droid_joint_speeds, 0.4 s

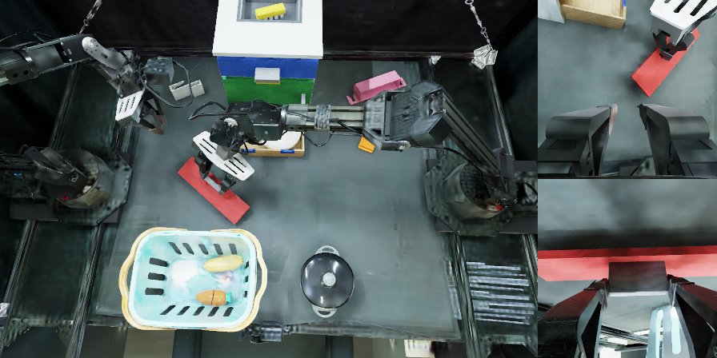R joints -8 47 -36 22 64 114, 2 152 47, -30 28 -91, -63 -77 -3, 50. L joints 54 -24 48 -32 64 60, 114 267 126, -23 -42 -87, -96 -5 28, 21. Camera -244 3 777, 34 2 -94, 3 -100 -1

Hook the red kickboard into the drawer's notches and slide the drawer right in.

[0.16, -0.07, -0.04, -0.67, 0.29, 0.08, 0.89, 0.00, 0.00, 0.00, 0.00, 0.00, 0.00, 0.67]
